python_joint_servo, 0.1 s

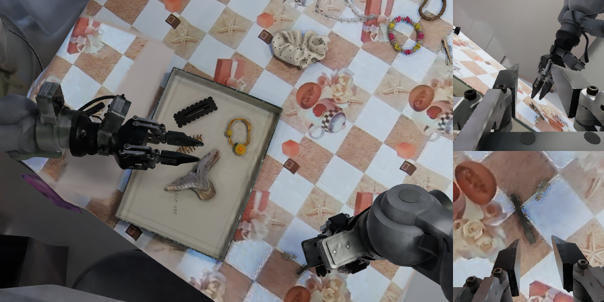R joints 9 21 -86 120 -7 -16 -48, 216 -212 41, -12 17 -98, 82 58 0, 33. L joints 18 -38 72 -81 -89 -29 59, 314 36 153, 8 -99 6, -84 -4 54, 32. Camera 145 -57 1107, 19 4 -98, 23 -97 0
right.servo_j([0.158, 0.359, -1.506, 2.102, -0.114, -0.285, -0.842])
right.gripper.move(0.033)
left.servo_j([0.315, -0.660, 1.253, -1.419, -1.548, -0.514, 1.037])
left.gripper.move(0.032)

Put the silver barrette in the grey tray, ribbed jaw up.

right.servo_j([0.155, 0.362, -1.508, 2.103, -0.114, -0.287, -0.841])
